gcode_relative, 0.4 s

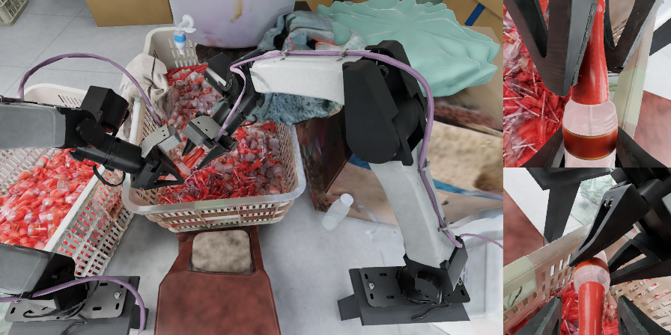R 256 110 462, -49 67 -56, 60 72 33, 38. L 230 151 433, 3 -73 -68, -88 -35 33, 29. Camera -77 13 912, 56 -5 -82, -4 -100 3

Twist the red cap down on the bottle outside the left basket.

T1 G91 G1 X0.0 Y0.0 Z0.0 A0.0 B-0.2 C0.1 S37.9
T2 G91 G1 X0.0 Y0.0 Z0.0 A0.0 B0.0 C0.0 S0.0
